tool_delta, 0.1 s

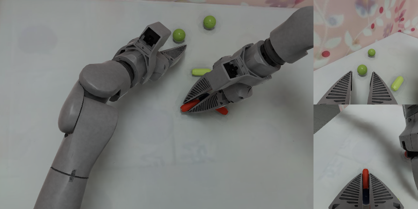R 159 770 195, -48 85 -22, -41 0 91, 16. L 113 763 361, 51 62 60, 76 0 -65, 56. Camera 799, 9 97 24, 100 -9 0

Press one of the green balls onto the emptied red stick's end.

R500500500500500500484 L505499521500501500501
